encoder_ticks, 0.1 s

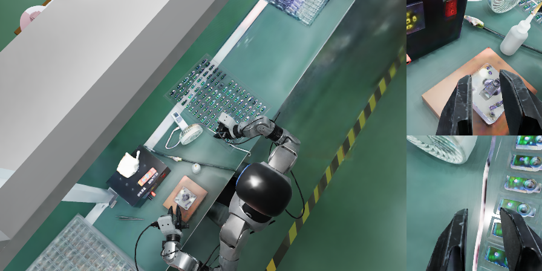R joints 0 -32 -11 -32 74 67 -18, 257 -151 38, 64 36 -68, 16 -93 -34, 24. L joints 22 54 41 -30 -49 47 -59, 207 198 123, 54 -71 -44, -69 -68 26, 19. Camera 115 142 1213, 15 -21 -97, -81 -59 0
2050,1681,1928,1689,2885,2805,1847,24,2302,2664,2515,1702,1490,2587,1376,19

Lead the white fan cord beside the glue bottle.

2039,1690,1951,1704,2851,2788,1859,21,2302,2664,2515,1702,1490,2587,1376,20
